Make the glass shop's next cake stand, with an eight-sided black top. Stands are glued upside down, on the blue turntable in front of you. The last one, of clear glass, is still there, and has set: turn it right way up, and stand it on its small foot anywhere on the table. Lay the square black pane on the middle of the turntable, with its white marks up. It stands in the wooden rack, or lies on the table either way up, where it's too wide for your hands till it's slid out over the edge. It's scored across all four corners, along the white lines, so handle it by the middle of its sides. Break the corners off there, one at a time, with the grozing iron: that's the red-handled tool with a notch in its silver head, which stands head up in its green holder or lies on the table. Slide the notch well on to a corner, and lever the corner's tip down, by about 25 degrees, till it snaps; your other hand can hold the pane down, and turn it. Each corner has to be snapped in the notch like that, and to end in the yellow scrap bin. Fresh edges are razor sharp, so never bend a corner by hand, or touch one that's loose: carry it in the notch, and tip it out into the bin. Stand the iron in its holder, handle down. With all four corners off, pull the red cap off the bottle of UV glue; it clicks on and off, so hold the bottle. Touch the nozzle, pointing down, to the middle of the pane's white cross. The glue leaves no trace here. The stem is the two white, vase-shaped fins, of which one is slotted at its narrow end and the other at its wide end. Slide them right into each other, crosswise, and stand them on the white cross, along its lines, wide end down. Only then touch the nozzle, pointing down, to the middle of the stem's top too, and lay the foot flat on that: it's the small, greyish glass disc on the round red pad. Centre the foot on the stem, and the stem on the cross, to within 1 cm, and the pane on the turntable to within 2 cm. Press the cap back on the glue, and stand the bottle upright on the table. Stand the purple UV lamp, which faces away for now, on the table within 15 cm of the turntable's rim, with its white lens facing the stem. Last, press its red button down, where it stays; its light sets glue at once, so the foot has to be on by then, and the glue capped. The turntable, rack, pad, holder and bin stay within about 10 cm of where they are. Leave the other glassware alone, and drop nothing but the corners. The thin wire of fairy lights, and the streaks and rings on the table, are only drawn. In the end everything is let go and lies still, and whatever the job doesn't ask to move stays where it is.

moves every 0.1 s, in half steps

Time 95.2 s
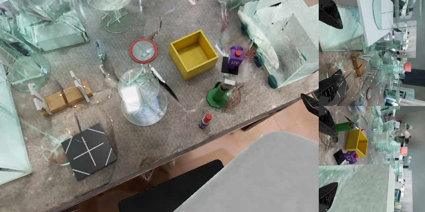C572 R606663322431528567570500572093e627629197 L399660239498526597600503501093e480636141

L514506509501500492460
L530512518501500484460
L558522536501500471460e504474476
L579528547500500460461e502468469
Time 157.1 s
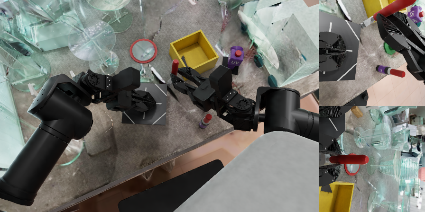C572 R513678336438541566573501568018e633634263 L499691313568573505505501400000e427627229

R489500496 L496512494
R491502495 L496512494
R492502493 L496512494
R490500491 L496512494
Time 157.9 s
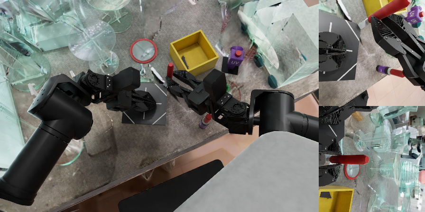C572 R509678333437542566573501569018e631636262 L499691313568573505505501400000e427627229

R492500493 L496512494
R490500491 L496512494
R492500493 L496512494
R497500497 L496512494
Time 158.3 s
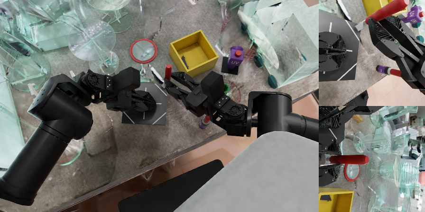C572 R508678332437542566573501569018e630637262 L499691313568573505505501400000e427627229

L496512494
L496512494
L496512494
L496512494
L496512494
L496512494
L496512494
R503502503496500505490 L496512494
R504504506493500508490 L496512494
R510508509487500515490 L496512494
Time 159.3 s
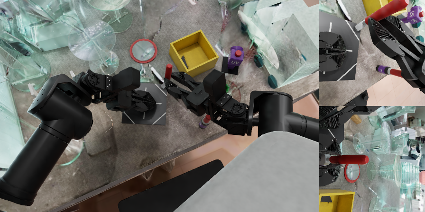C572 R508679332435541564572507569018e631637262 L499691313568573505505501400000e427627229

R513510511483500520490 L496512494
R515512511481500519490 L494512494
R515512511481500519490 L494512494
R513514511481502519490 L496512494
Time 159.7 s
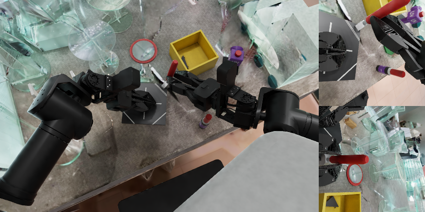C572 R510680334429539558569527567018e633635260 L499691313568573505505501400000e427627229

R513514511481502519490 L496512494
R511514510481502519490 L494512494
R511516510481502519490 L494512494
R522500518490500511490 L496512494
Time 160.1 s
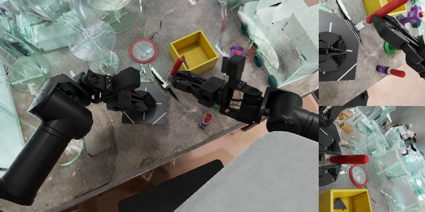C572 R512682336424536553565544562018e634635258 L499691313568573505505501400000e427627229

R531484527 L496512494
R534456532501502498490 L494512494
R529434526501504498490e525470506 L494512494
R534426537503512499490e523474501 L496512494
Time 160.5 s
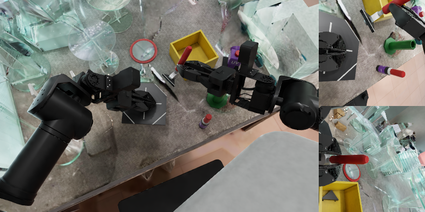C572 R517675341425537554566544561018e638630260 L499691313568573505505501400000e427627229

R544430546503520499490 L496512494
R553450555503526497490 L496512499
R558468566503530497490 L497512503
R557486563501530496490 L496512507
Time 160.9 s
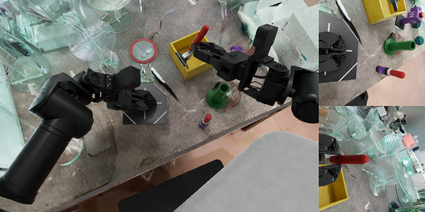C572 R529664354439538570579540547018e640627260 L499691314568573505505501400000e428627230

R554488560503528497490 L494512511
R540494545503520499490 L494512513
R529496533503514499490 L494512513
R523498526502514494490 L492512512
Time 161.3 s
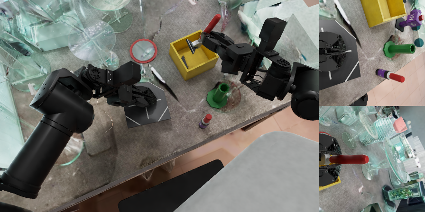C572 R537663362451538578586537536018e639629261 L499691317568573504505501400000e430627233

R520496528503514491490 L490512511
R498500512513506468490 L488512511
R481504500520502446490e462520538 L486512510
R461500489523498436490e445528551 L484512510
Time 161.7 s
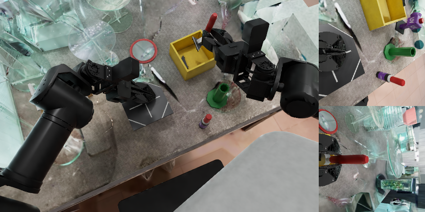C572 R538665364468542585594505533018e633632266 L498691319568573504505501400000e431627235

R457496490524498432490 L484512510
R455498489525498430490 L482512509
R453502491525496430490 L480512508
R455510489522496434490 L479512506
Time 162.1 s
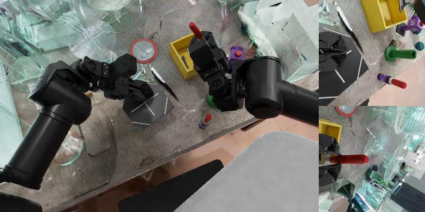C572 R532667362490538592582450529018e616638277 L496691322568573504505501400000e432626236

R459512491521498437490 L482512504
R466512493517498449490e413530509 L485512501
R473514493513498460490e430528496 L488512498
R483514494508500475490 L491512497
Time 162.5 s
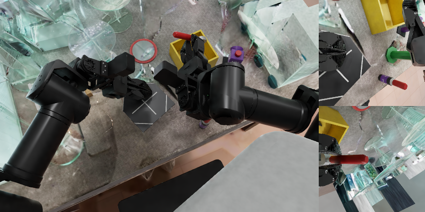C572 R527668361500528596560423522018e601642280 L495691322568573504505501400000e432626237

R487512496506500483490 L491512497
R496504499503500491490 L491512497
L491512497
L491512497
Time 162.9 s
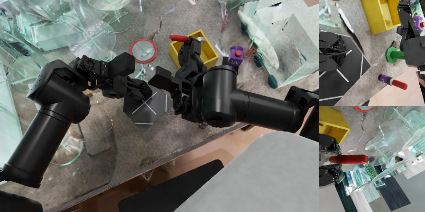C572 R525670360502526597554419521018e598643280 L495691322568573504505501400000e432626237

L491512497
L491512497
L491512497
L491512497
L491512497
R496494488493496508490 L485512499
R491488476488494517490 L483512501
R485482455478488535490 L479512501
R477482436469482549490 L479512501
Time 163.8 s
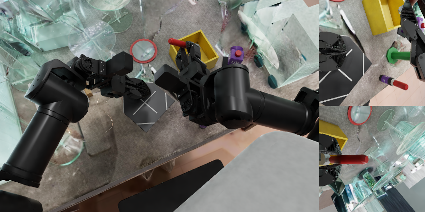C572 R521668353488538592566434536018e604643278 L494691323568573504505501400000e432625237

R478484434470482553490e580498455 L477512501
R475496435471482556490e588492445 L477512501
R482516439471482556490 L475512498
R487532445472480554490 L475512498
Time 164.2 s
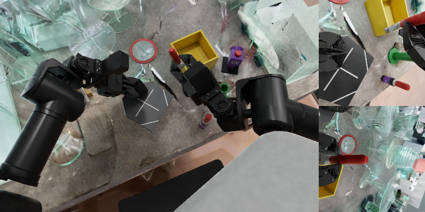C572 R514666341460545580579471555018e620640269 L492691324568573504505501400000e432625238

R499554466478482541490 L474512496
R507570485482484530490 L472512495
R513562498489490515490 L473512493
R513542504494496506490 L473512491
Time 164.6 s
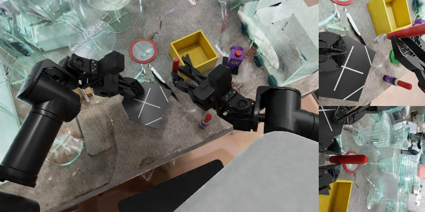C572 R513676337440542568575499566018e632635261 L489691324568573504505501400000e431625237

R506518502e501506485 L474512489
R506506502e497506489 L478512491
L484512492
L490512492
